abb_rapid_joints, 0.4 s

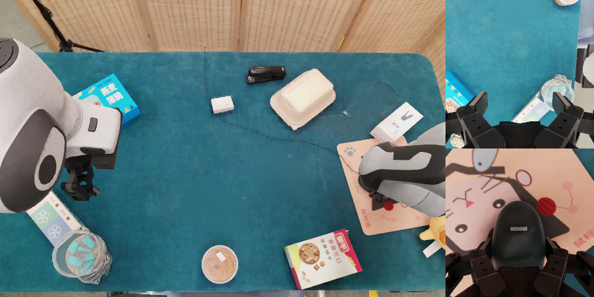R joints -24 15 1 -149 1 163 50, 395 -420 18, -1 2 -100, -87 50 2, 64. L joints -1 -40 0 -155 0 113 44, 324 245 290, -3 -1 -100, -100 -1 3, 85. Camera 148 4 886, 36 1 -93, 4 -100 1
T_ROB_R: MoveAbsJ [-23.8,15.2,0.6,-148.9,1.2,162.8,50.4], vmax, fine, tool0;
T_ROB_R: g_MoveTo 64.5;
T_ROB_L: MoveAbsJ [-0.9,-39.7,0.4,-154.5,-0.2,112.8,44.0], vmax, fine, tool0;
T_ROB_L: g_MoveTo 85.0;

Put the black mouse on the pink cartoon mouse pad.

T_ROB_R: MoveAbsJ [-23.0,15.8,-0.6,-148.9,-0.9,164.6,51.1], vmax, fine, tool0;
T_ROB_R: g_MoveTo 24.4;
